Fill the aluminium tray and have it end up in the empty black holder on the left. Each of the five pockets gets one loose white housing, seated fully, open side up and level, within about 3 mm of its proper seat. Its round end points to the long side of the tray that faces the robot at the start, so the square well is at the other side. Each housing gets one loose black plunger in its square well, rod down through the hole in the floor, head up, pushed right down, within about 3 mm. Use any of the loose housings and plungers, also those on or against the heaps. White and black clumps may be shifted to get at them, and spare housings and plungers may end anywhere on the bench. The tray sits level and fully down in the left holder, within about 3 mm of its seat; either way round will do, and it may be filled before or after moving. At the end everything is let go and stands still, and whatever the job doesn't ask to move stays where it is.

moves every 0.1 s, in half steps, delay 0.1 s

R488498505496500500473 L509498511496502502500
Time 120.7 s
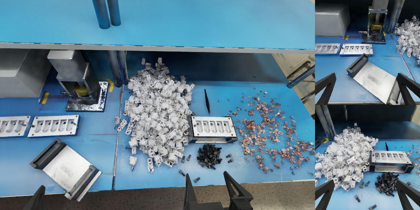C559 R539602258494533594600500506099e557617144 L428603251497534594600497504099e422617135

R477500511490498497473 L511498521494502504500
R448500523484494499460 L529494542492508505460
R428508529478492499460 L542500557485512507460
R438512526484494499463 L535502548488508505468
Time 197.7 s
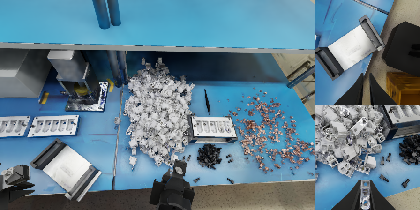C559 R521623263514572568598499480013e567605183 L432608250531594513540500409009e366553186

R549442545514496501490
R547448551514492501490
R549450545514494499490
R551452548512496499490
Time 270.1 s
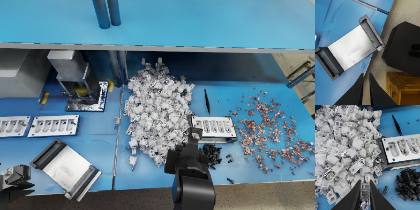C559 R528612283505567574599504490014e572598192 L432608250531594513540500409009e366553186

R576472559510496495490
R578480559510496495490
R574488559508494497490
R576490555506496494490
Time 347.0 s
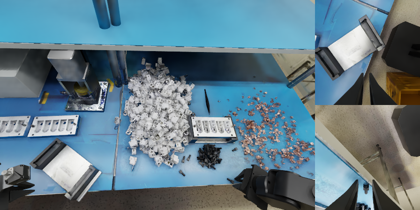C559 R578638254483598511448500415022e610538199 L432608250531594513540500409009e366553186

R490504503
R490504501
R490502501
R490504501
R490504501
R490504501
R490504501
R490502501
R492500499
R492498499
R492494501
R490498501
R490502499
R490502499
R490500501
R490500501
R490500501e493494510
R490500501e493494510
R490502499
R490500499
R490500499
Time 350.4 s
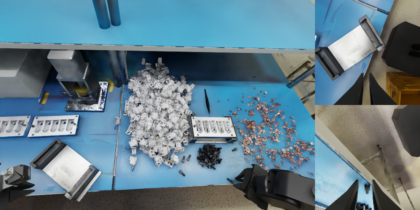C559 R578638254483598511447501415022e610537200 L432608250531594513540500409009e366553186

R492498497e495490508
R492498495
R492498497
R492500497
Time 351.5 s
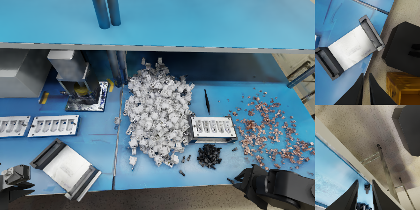C559 R578638254483598511447501415022e609536201 L432608250531594513540500409009e366553186

R494498500
hold
hold
hold
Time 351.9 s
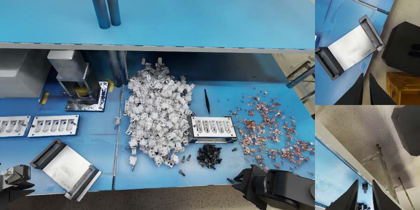C559 R577638254483598511448500415022e609536201 L432608250531594513540500409009e366553186

hold
R502498500
hold
R498496502
R494494504
R494494506
R495494510
R497496508
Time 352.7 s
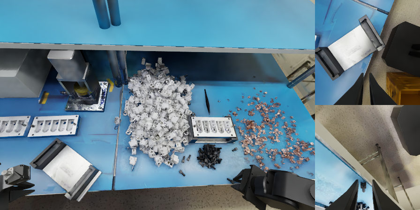C559 R576638254482598511448500415022e609536201 L432608250531594513540500409009e366553186

R499500508
R502500506
R502502506
R504502504
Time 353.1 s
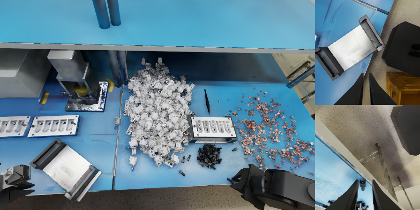C559 R575638254482598511448500414022e609536202 L432608250531594513540500409009e366553186

R506502504
R508502505
R508502505
R506502504
R506502502
R508502503
R506502500e496494506
R504502500
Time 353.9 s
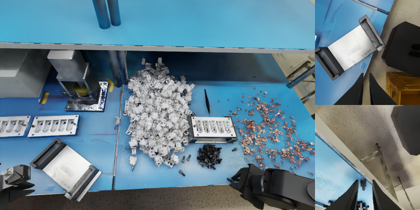C559 R575638255482598511448500415022e608536202 L432608250531594513540500409009e366553186

hold
hold
hold
R502500500500500500485
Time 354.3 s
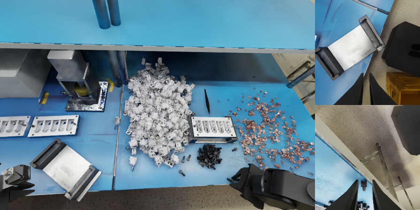C559 R575638255482598511448500415022e608536202 L432608250531594513540500409009e366553186

R502500500500500500485
R500500498500500500494
hold
R498500496
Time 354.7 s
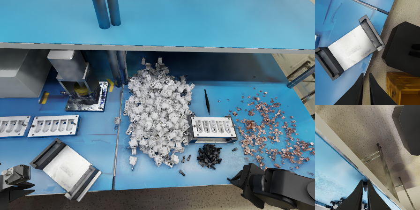C559 R576638255483598512447501415007e608536202 L432608250531594513540500409009e366553186

hold
R498496498498500502506
R500492498
R500482502
R502472504
R500472504
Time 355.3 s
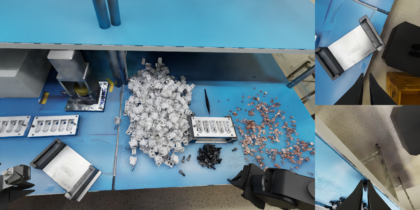C559 R575637255482598510448500415007e608535202 L432608250531594513540500409009e366553186

R498480500
R504486498498526504500
R504488498494550506500
R505494492489568509500
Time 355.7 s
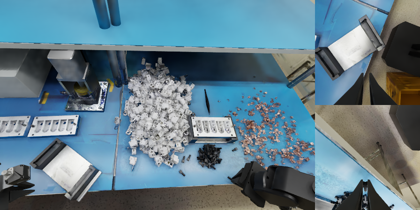C559 R575635256483598511433497426007e609534201 L432608250531594513540500409009e366553186

R499496492487586513500
R497496490485590511500
R491492491485588513500
R488490495487586515500
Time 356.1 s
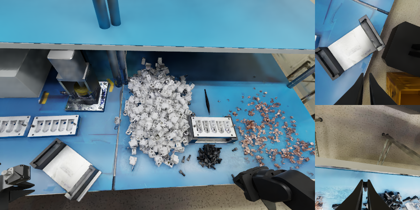C559 R576635255484598510402485488007e611537199 L432608250531594513540500409009e366553186

R492492497487588513500
R492492499487588513500
R488490503487588513500
R485490507487588513500
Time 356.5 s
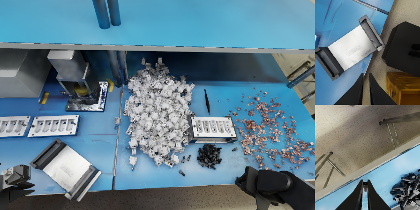C559 R578635253484598509420481557007e612541196 L432608250531594513540500409009e366553186

R485492515489588513500e501558480
R499494518489592511500e502572470
R505498516489598513500
R511496517487596511500
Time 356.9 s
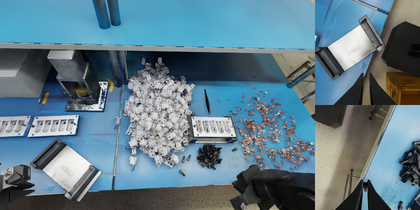C559 R574634253483598510475485596007e612552192 L432608250531594513540500409009e366553186

R517498515485598511500
R519504509485598509500
R520508501483596509500
R512504495483592509500
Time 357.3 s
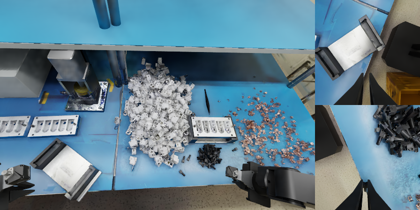C559 R575635255482598510548499588007e612562185 L432608250531594513540500409009e366553186

R506496494485588509500
R494486498491570511500
R494486500493556508500
R493482508504530504500e499516482
